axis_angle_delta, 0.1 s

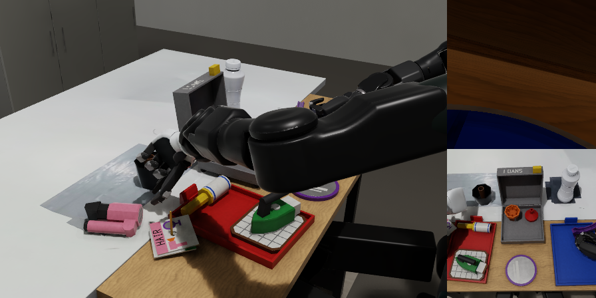R 477 -194 29, 95 20 -25, -26 93 -24, 29, tips 21 70 204, 17 119 202, 3 68 134, -20 76 137, -43 84 138. L 566 304 53, 32 43 -84, 56 -80 -19, 47, tips 5 81 186, 9 148 182, 20 97 133, 42 104 129, 65 111 125. Camera 57 906 578, 45 -76 -48, -86 -51 1

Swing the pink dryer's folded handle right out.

right position: -2.5 -0.7 0.6; rotation: -0.03 0.77 -0.64 0.8; gripper: 3.5; thumb: 0.0 0.0 0.0; index: 0.0 0.0 0.0
left position: 1.4 1.4 0.4; rotation: 0.74 -0.30 -0.61 9.7; gripper: 5.4; thumb: 0.0 -0.1 0.0; index: 0.0 0.1 0.0
